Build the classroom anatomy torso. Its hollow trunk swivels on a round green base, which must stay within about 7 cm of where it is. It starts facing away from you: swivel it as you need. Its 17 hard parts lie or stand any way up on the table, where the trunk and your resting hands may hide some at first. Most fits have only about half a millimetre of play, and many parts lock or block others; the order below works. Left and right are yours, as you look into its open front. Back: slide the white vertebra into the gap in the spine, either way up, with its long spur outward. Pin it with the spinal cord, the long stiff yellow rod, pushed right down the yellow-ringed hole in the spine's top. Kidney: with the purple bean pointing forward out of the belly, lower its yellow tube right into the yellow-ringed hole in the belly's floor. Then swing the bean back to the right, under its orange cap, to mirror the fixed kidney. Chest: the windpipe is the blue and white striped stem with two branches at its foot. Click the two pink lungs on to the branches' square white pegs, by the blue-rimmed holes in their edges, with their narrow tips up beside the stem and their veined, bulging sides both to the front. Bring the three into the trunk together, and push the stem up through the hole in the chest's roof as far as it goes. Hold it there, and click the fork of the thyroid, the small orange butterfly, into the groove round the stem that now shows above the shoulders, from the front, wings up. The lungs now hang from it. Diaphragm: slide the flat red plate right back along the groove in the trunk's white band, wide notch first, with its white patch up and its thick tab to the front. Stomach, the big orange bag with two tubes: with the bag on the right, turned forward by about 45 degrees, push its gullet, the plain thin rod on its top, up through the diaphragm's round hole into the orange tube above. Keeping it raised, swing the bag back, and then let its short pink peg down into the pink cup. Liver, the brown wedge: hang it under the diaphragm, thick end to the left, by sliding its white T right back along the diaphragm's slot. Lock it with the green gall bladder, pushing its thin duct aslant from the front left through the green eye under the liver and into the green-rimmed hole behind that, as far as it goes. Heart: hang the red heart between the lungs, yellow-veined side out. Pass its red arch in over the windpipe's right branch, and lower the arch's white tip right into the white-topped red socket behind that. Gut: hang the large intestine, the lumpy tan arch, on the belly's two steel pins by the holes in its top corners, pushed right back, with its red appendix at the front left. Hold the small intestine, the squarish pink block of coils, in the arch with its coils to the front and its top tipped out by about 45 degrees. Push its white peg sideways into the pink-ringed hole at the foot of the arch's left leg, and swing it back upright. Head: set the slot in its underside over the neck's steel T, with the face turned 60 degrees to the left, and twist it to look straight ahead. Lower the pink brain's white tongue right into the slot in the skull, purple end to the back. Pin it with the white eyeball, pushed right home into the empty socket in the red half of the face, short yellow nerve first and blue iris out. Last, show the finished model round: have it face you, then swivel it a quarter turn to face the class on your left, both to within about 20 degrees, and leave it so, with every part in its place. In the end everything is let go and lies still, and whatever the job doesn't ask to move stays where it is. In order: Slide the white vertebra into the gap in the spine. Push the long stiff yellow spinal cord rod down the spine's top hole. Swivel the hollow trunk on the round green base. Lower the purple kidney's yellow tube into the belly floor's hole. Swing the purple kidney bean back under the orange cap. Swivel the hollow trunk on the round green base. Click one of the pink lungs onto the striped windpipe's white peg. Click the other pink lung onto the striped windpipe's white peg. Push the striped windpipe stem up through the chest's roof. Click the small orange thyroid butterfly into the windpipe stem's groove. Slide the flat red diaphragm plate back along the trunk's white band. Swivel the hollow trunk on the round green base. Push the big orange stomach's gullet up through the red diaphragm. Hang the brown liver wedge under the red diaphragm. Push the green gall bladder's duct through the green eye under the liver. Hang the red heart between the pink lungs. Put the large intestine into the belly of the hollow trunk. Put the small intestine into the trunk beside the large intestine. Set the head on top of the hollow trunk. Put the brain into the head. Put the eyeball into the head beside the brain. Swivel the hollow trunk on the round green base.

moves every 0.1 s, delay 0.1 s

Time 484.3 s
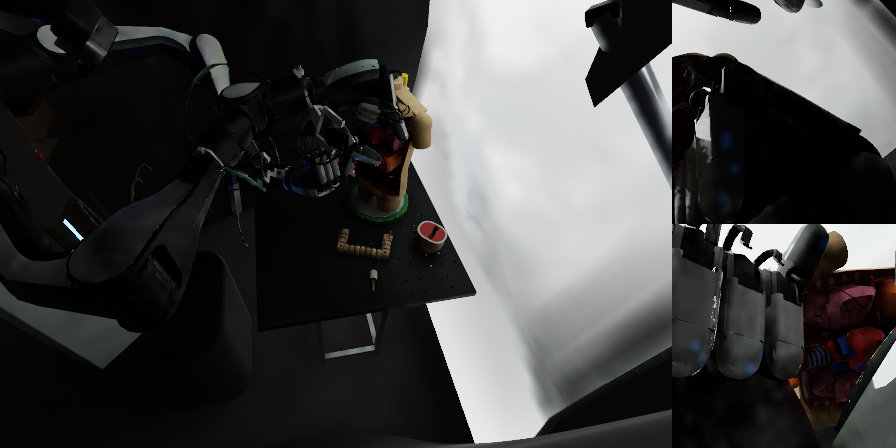C549 R518590371543590509423541451040 L496603403563444554570510430078

R496524491507507508500 L479497533509497496506
R495526493508508508500 L481498535511496495500
R495522493506507507500 L485499532511496495500
R495524494507507508500 L498504532512497495500
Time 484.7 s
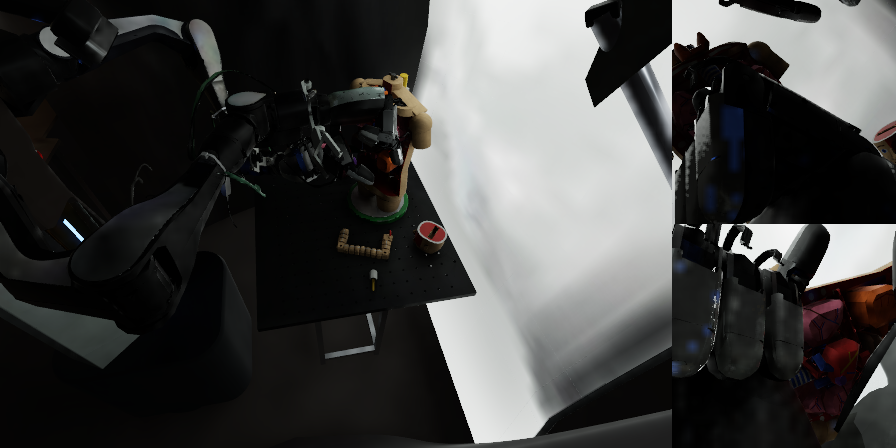C549 R517600368534593515415537464039 L488602415557434549574515434081

R493528495509508509500 L508509533514497494500
R494522496506507507500 L511509527512497495500
R494520497505506506500 L517510523510497497500
R494522500506506506500 L523513520510497497500
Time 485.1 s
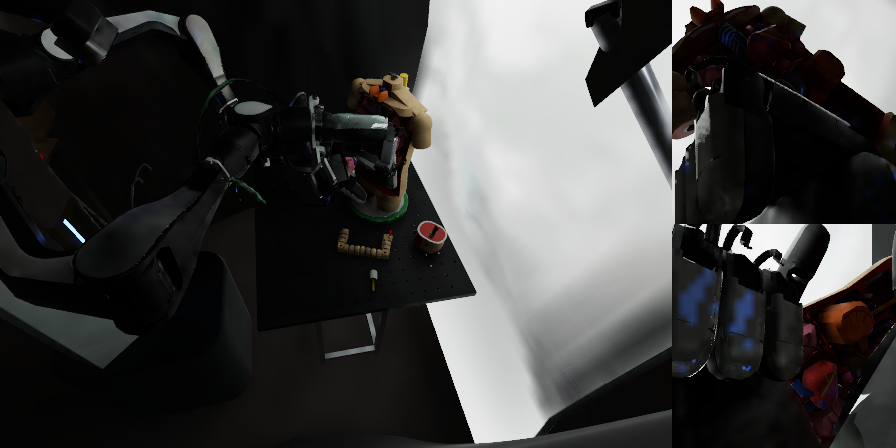C549 R514609366526594522408531476039 L490605426551424540577520439082

R493524499506507507500 L526516519511497498500
R490529500508509508500 L516510511507498499500
R489533501510510509500 L506504503503499499500
R492523501505506506500
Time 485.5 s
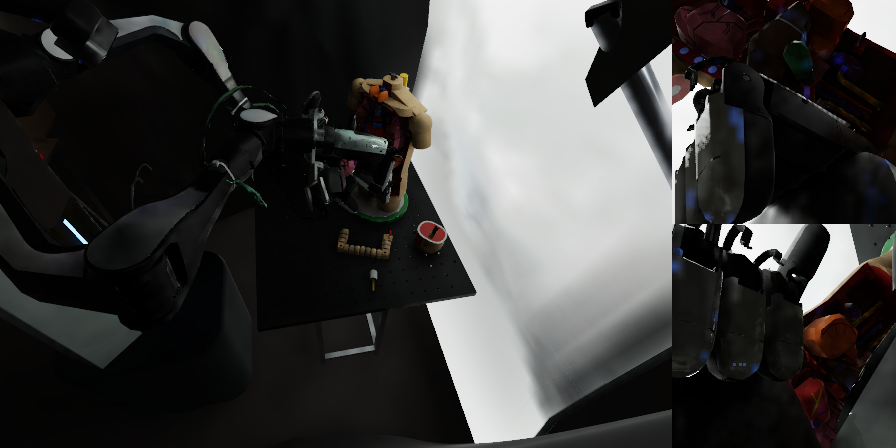C549 R511618366520593531404524490039 L498609432548419533579525444082

R492523502505506506500 L500501498
R490528505508509507500
R491524503505507506500
R490524504505507505500
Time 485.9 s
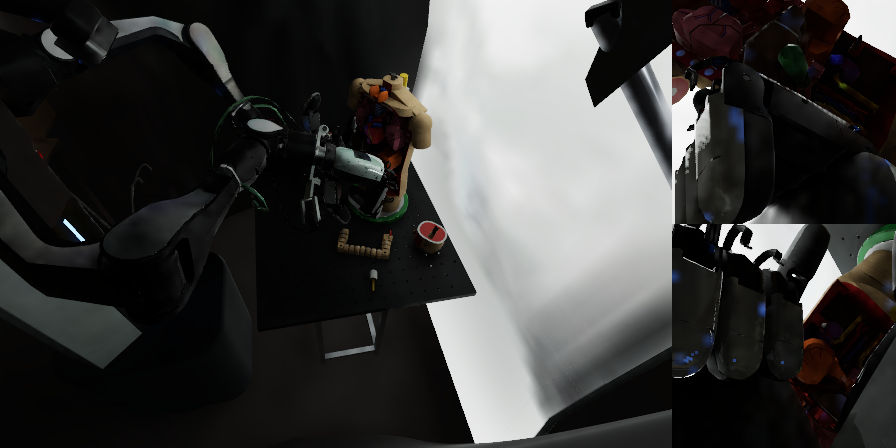C549 R508628367515591539401516502039 L497609431548419533579524444082

R490524507507508505500
R489525506506507506500
R490522505505506505500
R493517504504505503500
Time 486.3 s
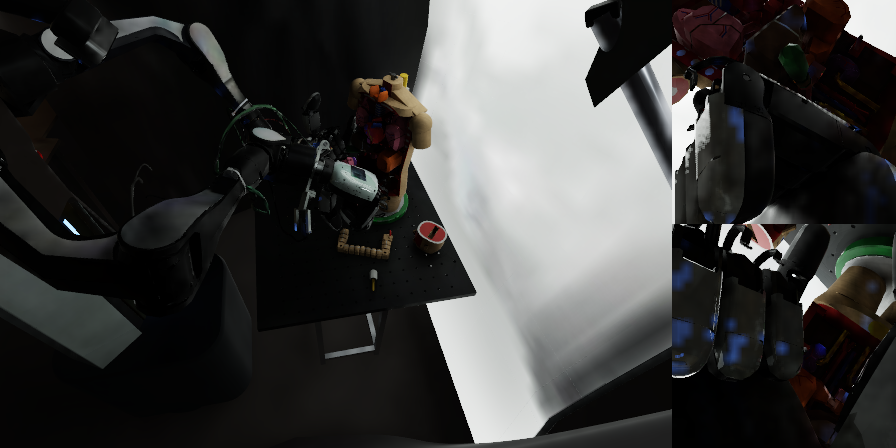C549 R504637369513588546401508513039 L498609431548419533579524444082

R494514503502504502500
R495512503502503502500
R496510503502502502500
R496508502501502502500
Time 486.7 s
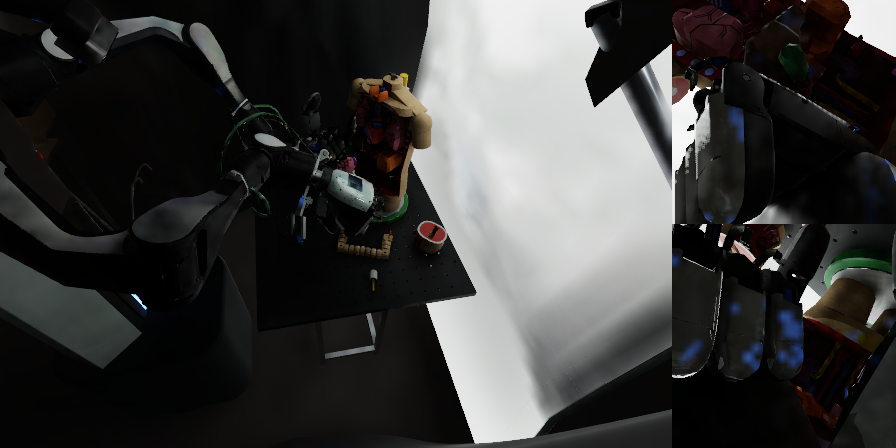C549 R502642370514586549402505518039 L498609431548419533579524444082

R496508502501502502500
R497508503502502501500
R497508502502502501500
R498505501
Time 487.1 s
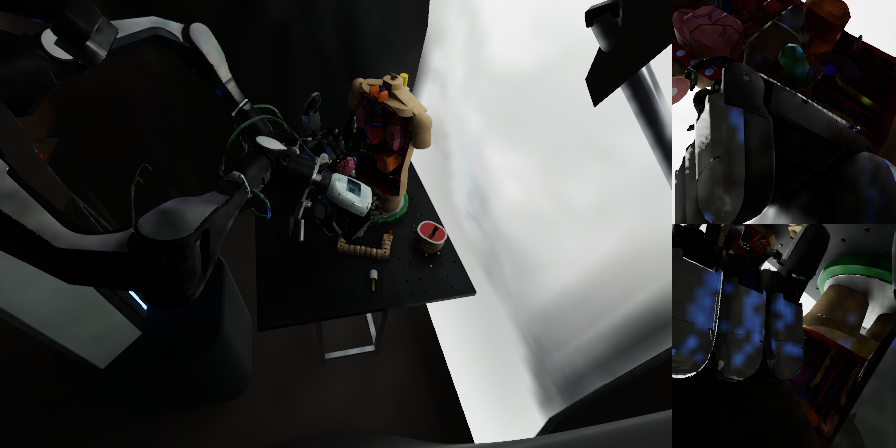C549 R501645371513585551402503521039 L498609431548419533579524444082

R499503500
hold
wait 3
R499514506
R498528512499500501500
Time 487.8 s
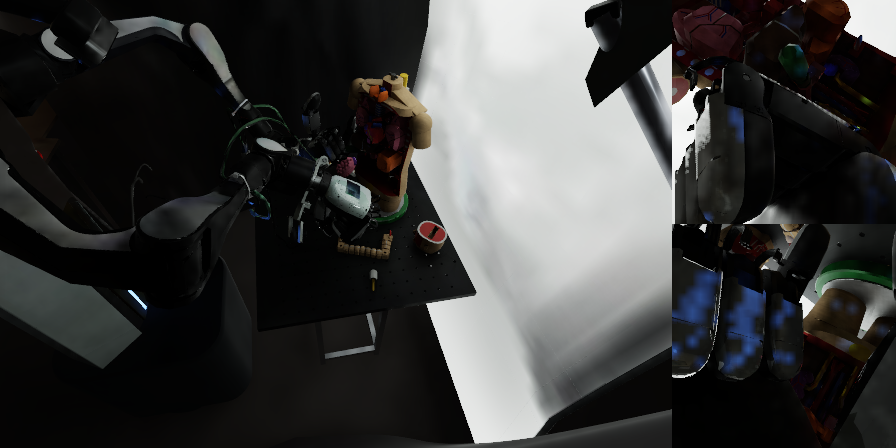C549 R501646371514585551403503522039 L498609431548419533579524444082

R497524510
R498518509
R501515508
R502512504500500500486
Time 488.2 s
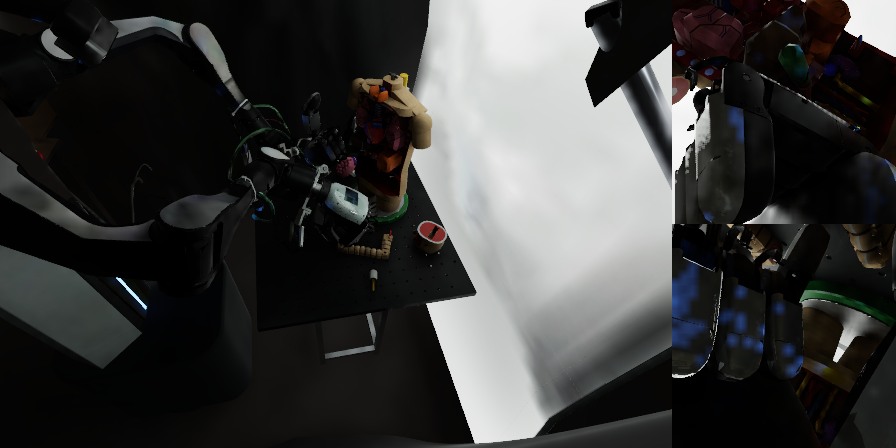C549 R500655375512585551402501522039 L498609431548419533579524444082

R500509500499500501486
R500504501500499500473
R500503499500500500479
R500502498499500500489
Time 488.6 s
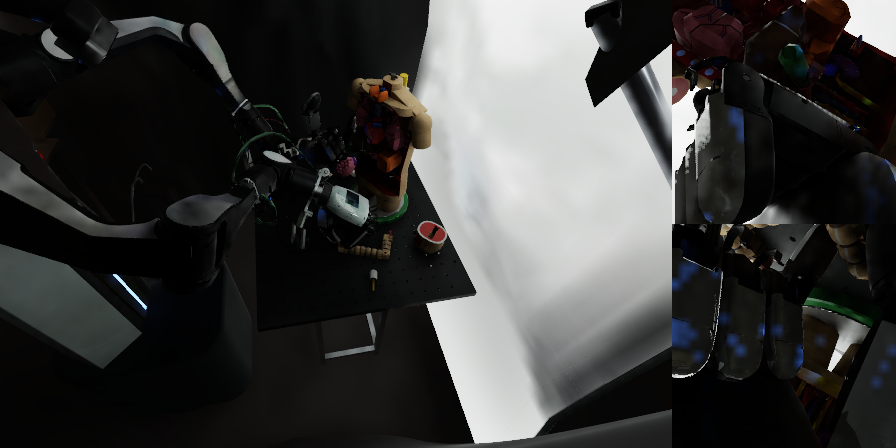C549 R500657376513585551402502522018 L498609431548419533579524444082

R500501498499500501491
R500501498500500501491
R500501498500501500491
R499495499
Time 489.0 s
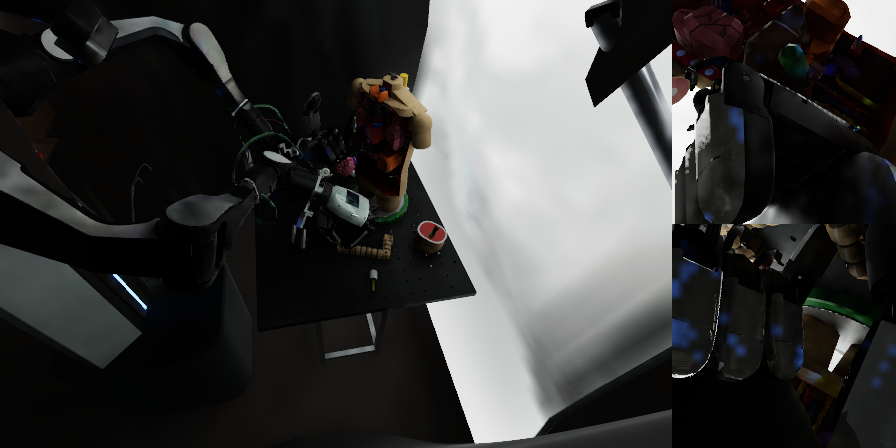C549 R501657376513585550402502522018 L498609431548419533579524444082

R499489499
R499471496
R500455493
R503465494
R503484497
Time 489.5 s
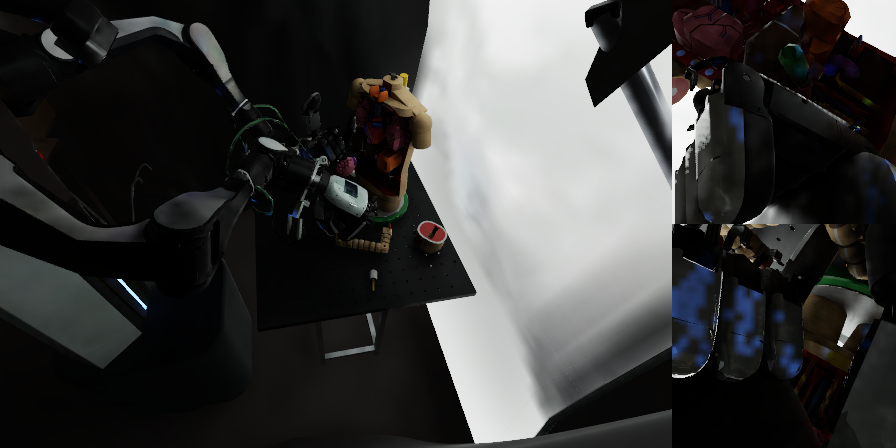C549 R499647375512586550402501521018 L498609431548419533579524444082

R500498498
hold
hold
R500498501
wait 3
L498491495501502507460
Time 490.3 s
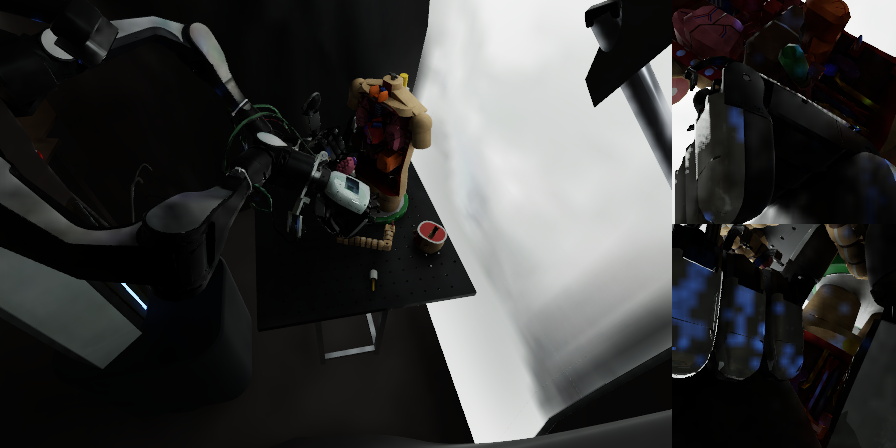C549 R500645374512585550403501522018 L498609431548419533579524444082

L497482490502503513460
L497477488502503516460
L499477489502503517460
L499484488502503518460
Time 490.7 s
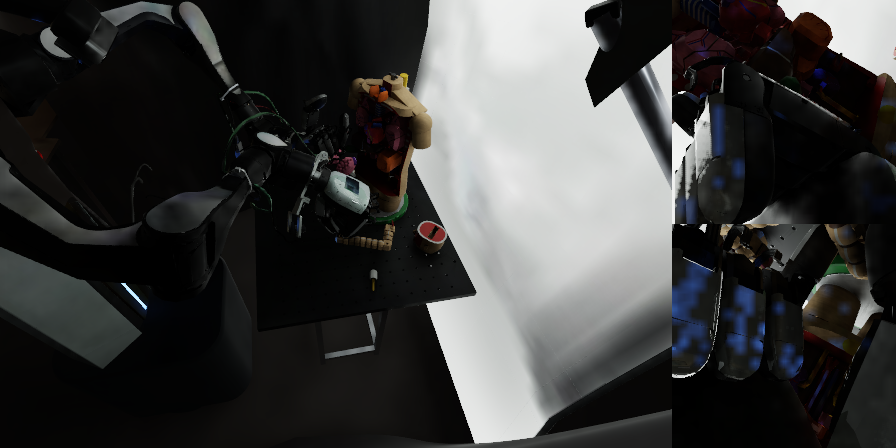C549 R500645374512586550403501522018 L497605427563428529571539441036

L498489488502502518472
L498498489502502518489
L499505489501502518500
L506501496501501511500
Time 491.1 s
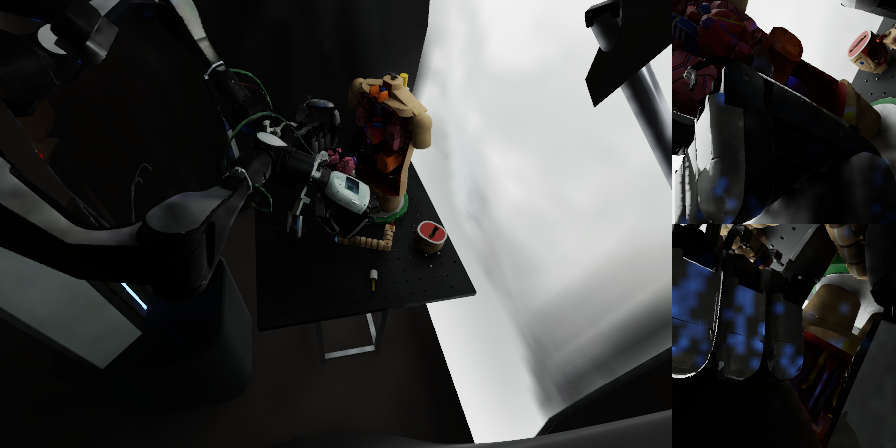C549 R500645374512586550403501522018 L497603422580445525558556441000

L512493502501500504500
L515488505
L516488507
L513493509
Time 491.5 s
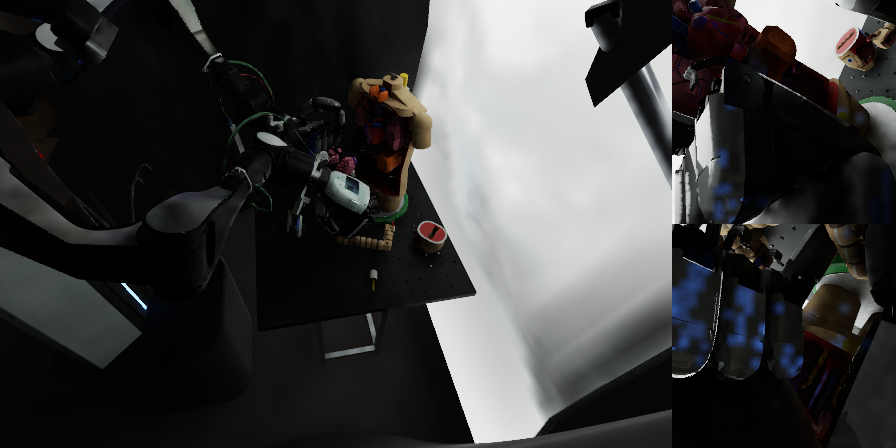C549 R500645374512586550403501522018 L501601421584451524553560440000

L511497512
L509500511
L509500510
L508499509
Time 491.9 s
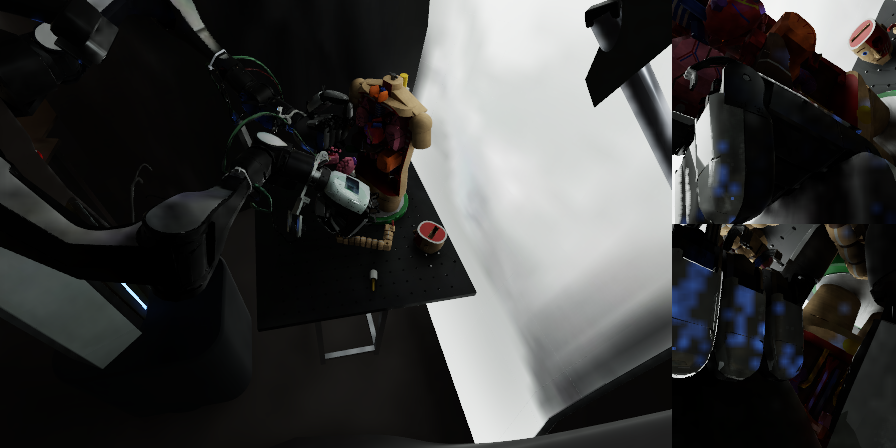C549 R500645374512586550403501522018 L505600425583451524553561441000

L509499510
L501500505
L495500501
L491499499
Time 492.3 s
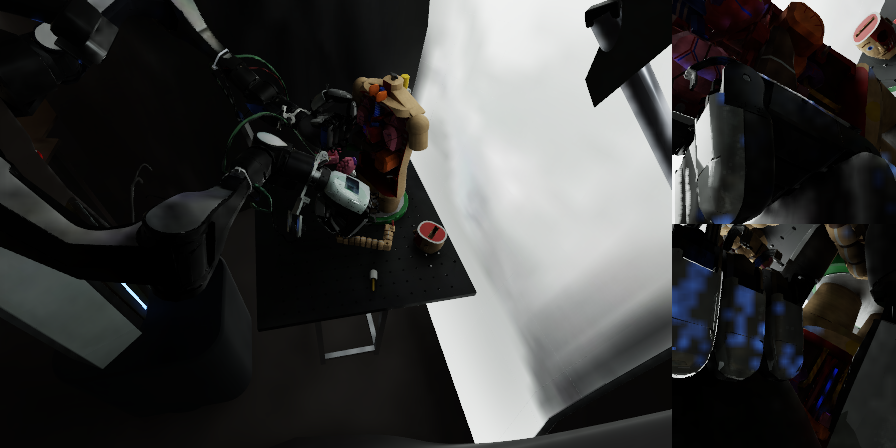C549 R500645374512586550403501522018 L507600426583450523553561441000

L494499500
L494500499
L493501498
L492501497
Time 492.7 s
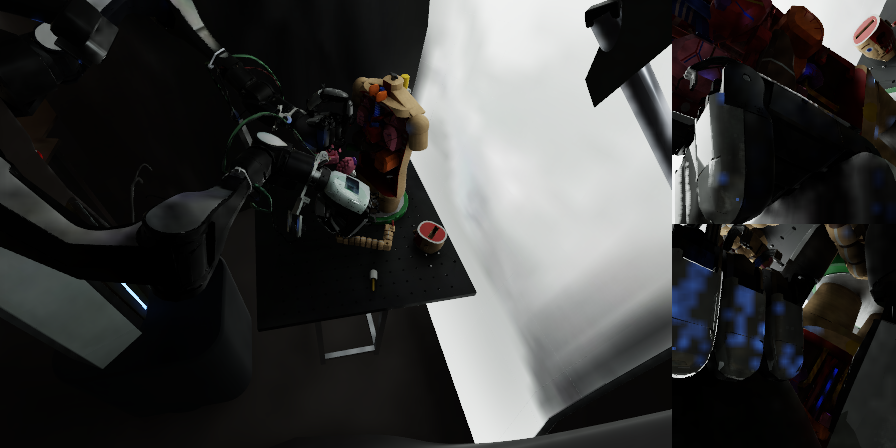C549 R500645374512586550403501522018 L504599426583450524554560441000

L493501496
L494500497
L496500499
L498500500
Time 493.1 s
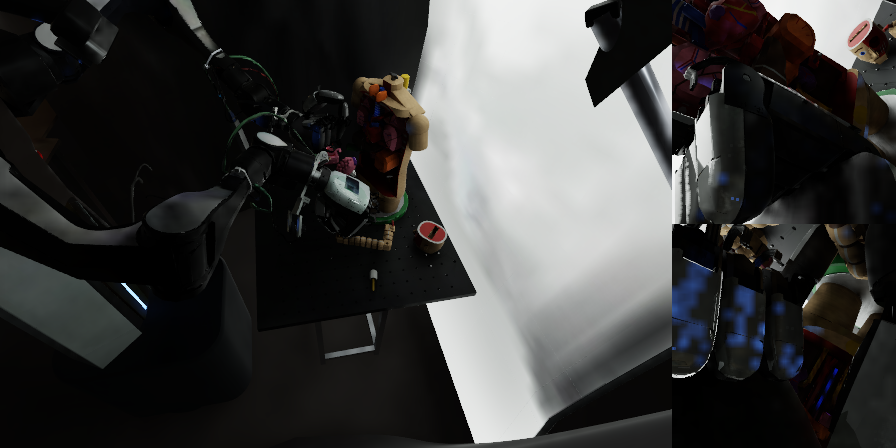C549 R500645374512586550403501522018 L502600425583450524554560441000

hold
hold
R509493490498505502490 L500500501502501495540
R517486480497510504490 L501500501504501491540
R523482477498512503490 L502501501505500490540
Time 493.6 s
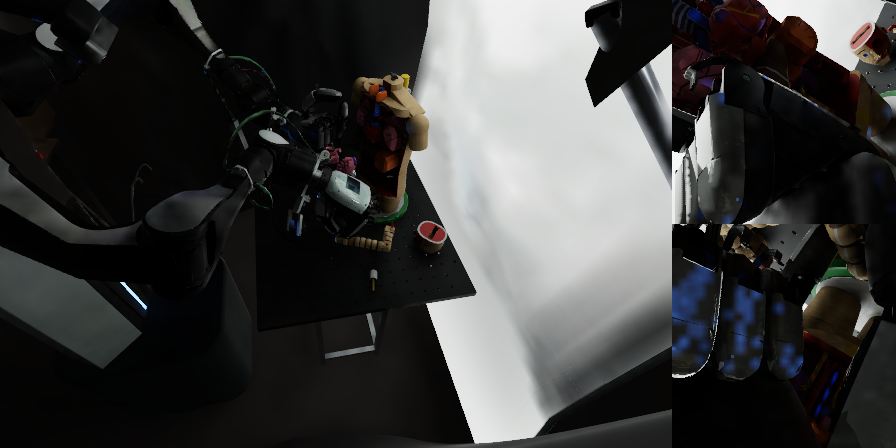C549 R500644372511587548403499524018 L502599425581446523556559442013

R521482473500515505490 L501502500505500488540
R517483472502517508490 L499503500506501485540
R511484474504518509490 L497505500507501484540
R507486477506517510490 L496506499508500484535
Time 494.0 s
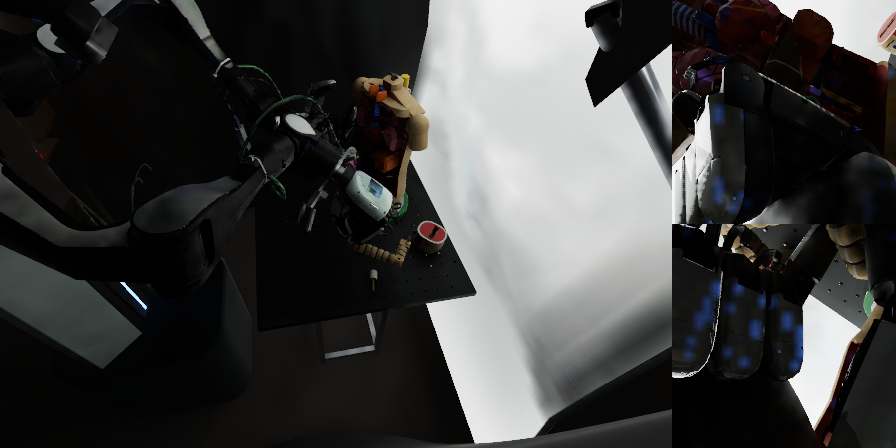C549 R507637363512588546410490542018 L501599426569430517566552446055

R501490482507516511490 L493507498507500485525
R498491485508515510490 L492508498507501485515
R495493489510515510490 L489510497507501484509
R493494491510514510490 L487511497508500484506
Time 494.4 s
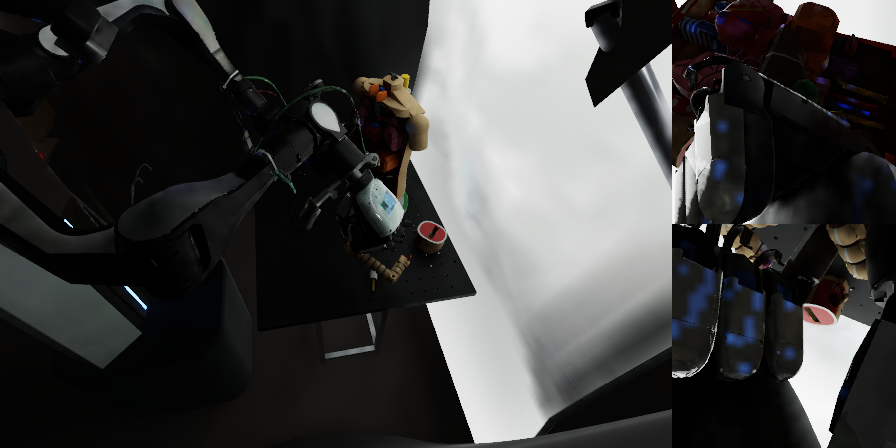C549 R506634358509584553423472557018 L498601425552415508577542451079

R492494493510514511490 L492508498504500491505
R491494496511513510490 L498504499501500498505
R490494499512513510490
R489494500512513510490
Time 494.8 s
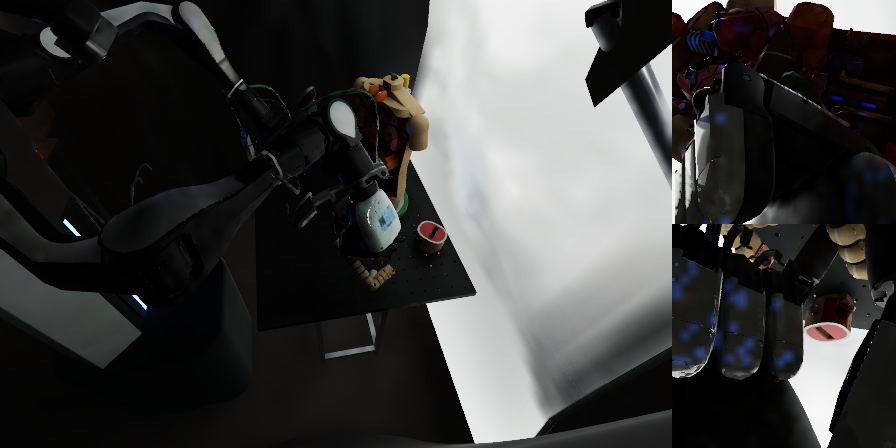C549 R502631357507577564439453563018 L495603425542409503581536454081

R489494502511513510490
R489494503511513511490
R489493505512512511490
R489492505512512511490
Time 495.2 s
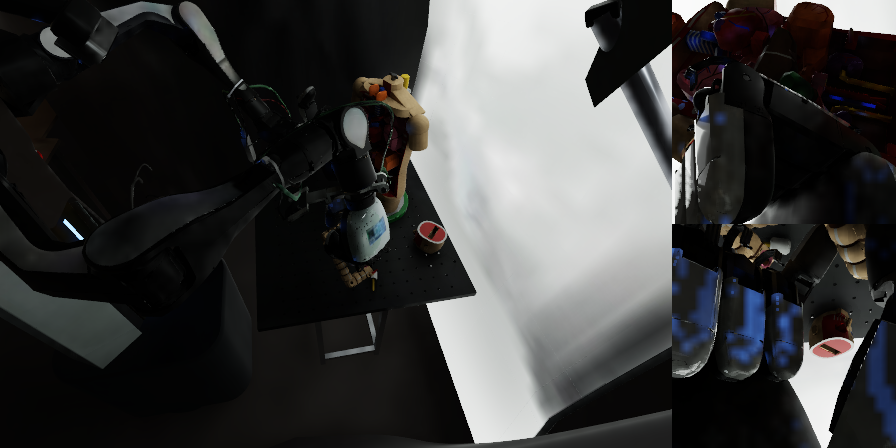C549 R496629359507567574457435563018 L495603425542409503581536454082

R489491506511513511490
R489491507511513511490
R490490508511512511490
R490489508511512511490
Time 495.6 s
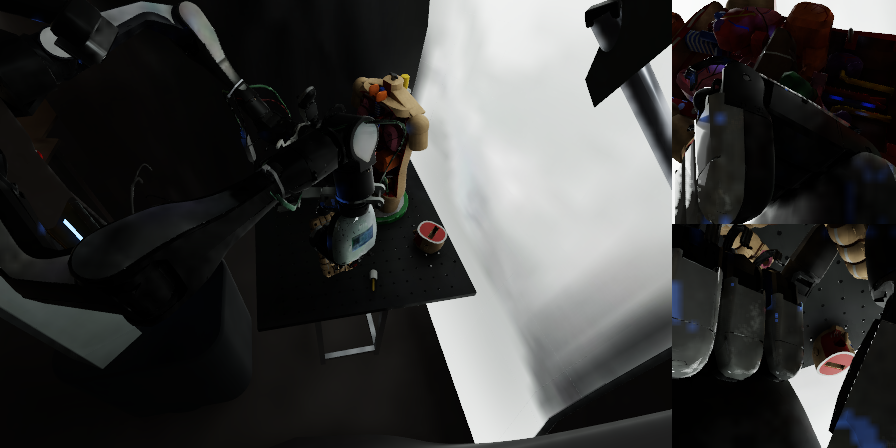C549 R491625363511555583478420556018 L496603425542409503581536454082

R491488508510512511490
R490488508510512512490
R491488508510512512490
R492488508510512513490
